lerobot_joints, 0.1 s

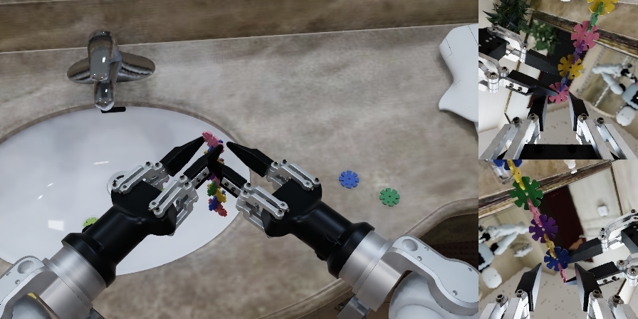R joints -19 24 -44 117 -102 -21 -1, 502 -50 289, 70 71 3, -67 65 37, 42. L joints -1 -33 65 -119 101 24 14, 504 -30 305, 70 -72 1, 66 64 -39, 31. Camera 82 -33 963, 52 -4 -85, -8 -100 0
{"right_j1.pos": -19.0, "right_j2.pos": 24.4, "right_j3.pos": -44.4, "right_j4.pos": 117.3, "right_j5.pos": -101.8, "right_j6.pos": -21.1, "right_j7.pos": -0.5, "right_grip.pos": 41, "left_j1.pos": -1.4, "left_j2.pos": -32.7, "left_j3.pos": 65.1, "left_j4.pos": -118.9, "left_j5.pos": 100.7, "left_j6.pos": 23.9, "left_j7.pos": 14.4, "left_grip.pos": 30}

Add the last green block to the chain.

{"right_j1.pos": -20.9, "right_j2.pos": 19.9, "right_j3.pos": -45.3, "right_j4.pos": 120.1, "right_j5.pos": -99.8, "right_j6.pos": -20.9, "right_j7.pos": -1.0, "right_grip.pos": 43, "left_j1.pos": 0.9, "left_j2.pos": -32.7, "left_j3.pos": 63.0, "left_j4.pos": -118.6, "left_j5.pos": 101.3, "left_j6.pos": 22.7, "left_j7.pos": 14.1, "left_grip.pos": 17}
